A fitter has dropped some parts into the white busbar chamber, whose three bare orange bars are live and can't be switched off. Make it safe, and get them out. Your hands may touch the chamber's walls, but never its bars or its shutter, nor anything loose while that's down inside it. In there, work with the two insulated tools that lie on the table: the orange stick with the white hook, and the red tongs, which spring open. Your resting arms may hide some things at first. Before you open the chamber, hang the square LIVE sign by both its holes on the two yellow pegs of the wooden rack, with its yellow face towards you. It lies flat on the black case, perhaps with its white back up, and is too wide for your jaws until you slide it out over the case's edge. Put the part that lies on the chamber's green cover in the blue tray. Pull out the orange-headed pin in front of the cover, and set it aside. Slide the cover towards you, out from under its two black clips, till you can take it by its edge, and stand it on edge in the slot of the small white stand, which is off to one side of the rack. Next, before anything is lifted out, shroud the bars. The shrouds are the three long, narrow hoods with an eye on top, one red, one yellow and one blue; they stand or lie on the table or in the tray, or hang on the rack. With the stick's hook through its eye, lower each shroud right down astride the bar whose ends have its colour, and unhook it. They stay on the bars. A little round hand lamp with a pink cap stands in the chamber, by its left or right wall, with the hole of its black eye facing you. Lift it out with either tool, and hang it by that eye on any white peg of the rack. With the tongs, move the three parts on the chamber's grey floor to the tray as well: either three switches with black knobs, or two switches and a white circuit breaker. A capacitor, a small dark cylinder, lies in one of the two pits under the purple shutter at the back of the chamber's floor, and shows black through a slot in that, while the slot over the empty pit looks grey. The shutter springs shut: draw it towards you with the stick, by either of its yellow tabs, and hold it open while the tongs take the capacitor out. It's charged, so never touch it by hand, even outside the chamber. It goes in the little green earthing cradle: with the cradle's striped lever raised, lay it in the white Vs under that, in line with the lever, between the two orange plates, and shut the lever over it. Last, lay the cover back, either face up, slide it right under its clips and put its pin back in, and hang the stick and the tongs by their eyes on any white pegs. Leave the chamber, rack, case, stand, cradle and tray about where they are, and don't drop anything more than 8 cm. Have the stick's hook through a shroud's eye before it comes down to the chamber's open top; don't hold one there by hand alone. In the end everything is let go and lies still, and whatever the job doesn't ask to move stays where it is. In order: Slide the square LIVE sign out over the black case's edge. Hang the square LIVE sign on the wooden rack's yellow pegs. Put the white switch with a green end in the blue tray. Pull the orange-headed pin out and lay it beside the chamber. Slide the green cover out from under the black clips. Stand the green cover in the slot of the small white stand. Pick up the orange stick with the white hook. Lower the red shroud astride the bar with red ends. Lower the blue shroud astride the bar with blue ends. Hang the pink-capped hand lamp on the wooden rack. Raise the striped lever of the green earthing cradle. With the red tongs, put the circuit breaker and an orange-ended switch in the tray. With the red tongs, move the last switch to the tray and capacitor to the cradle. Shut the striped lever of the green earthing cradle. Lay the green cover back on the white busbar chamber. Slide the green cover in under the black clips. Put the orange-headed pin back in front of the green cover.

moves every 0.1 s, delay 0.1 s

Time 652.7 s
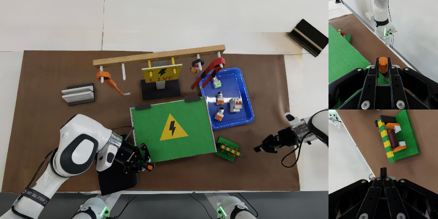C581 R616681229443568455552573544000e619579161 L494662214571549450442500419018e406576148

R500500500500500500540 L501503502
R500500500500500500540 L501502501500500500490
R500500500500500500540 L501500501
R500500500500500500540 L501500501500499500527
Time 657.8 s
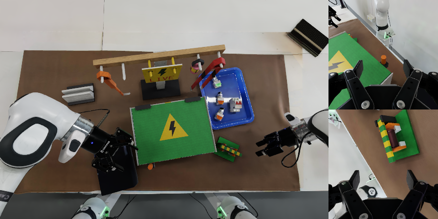C581 R616681229443568455552573544079e619579161 L478638226571550450442500418080e403576147

hold
hold
hold
hold
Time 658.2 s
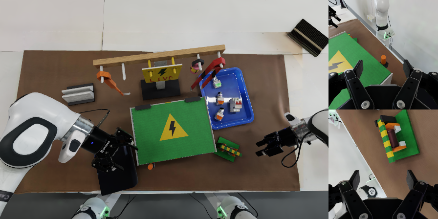C581 R616681229443568455552573544079e619579161 L478638226571550450442500418080e403576147

done
